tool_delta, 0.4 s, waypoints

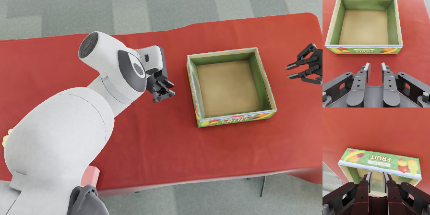R 426 868 482, -63 77 10, 12 22 -97, 21. L 23 846 409, 57 82 6, 13 -2 -99, 21. Camera 1001, 0 93 38, 100 0 0

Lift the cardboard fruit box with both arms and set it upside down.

R533502551498495500499 L490463593501510500501
